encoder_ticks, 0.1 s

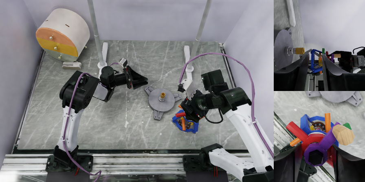R joints 18 58 62 -69 -17 -33, 176 -216 192, 29 40 -87, 81 -58 0, 56. L joints -24 128 59 72 50 -90, 377 -31 123, 27 -96 3, -1 2 100, 27. Camera -175 42 954, 51 -4 -86, -1 -100 4
2248,2708,2755,1262,1854,1675,56,1775,3509,2714,2862,2616,1024,27

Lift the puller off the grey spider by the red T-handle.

2242,2720,2756,1260,1837,1676,16,1775,3509,2714,2862,2616,1024,28
